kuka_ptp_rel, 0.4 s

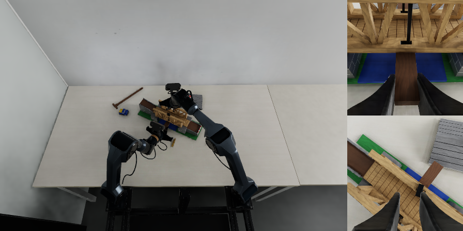R joints 39 131 -125 -6 61 32, 471 27 164, 46 18 -87, 15 -98 -12, 22. L joints -33 117 -37 -6 -46 1, 384 73 42, 78 -40 -48, -46 -89 -1, 23. Camera -170 17 1070, 53 0 -85, -1 -100 -1

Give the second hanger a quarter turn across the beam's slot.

R: PTP_REL {A1 -3.30, A2 -0.65, A3 1.23, A4 14.80, A5 2.97, A6 -34.55}
R: GRIP(23.4)
L: GRIP(0.0)
